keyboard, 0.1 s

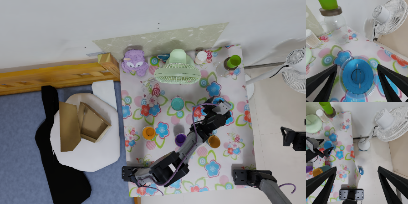R 514 741 -56, 1 87 50, 100 -2 1, 90. L 292 969 64, 53 50 68, 78 1 -62, 90. Camera 1057, -7 99 7, 100 7 0

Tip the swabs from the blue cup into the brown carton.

-
